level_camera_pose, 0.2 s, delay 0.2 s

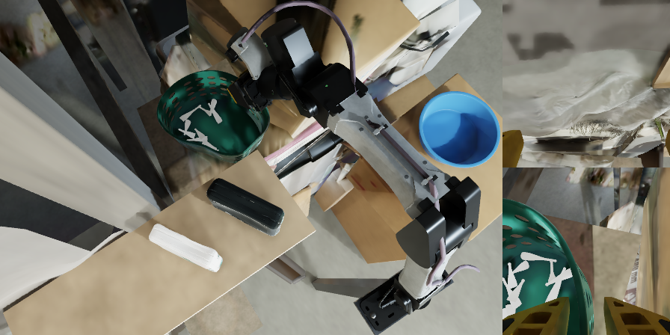R -22 757 358, -63 70 33, 61 19 77, 22. L -339 668 -225, -46 54 70, 84 0 55, 94. Camera 859, 0 97 25, 100 0 0
R495689340437570533561519577022 L415667194454554570584500555094

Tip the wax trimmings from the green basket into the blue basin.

R495689340437570533561519577016 L415667194453554570584500555094
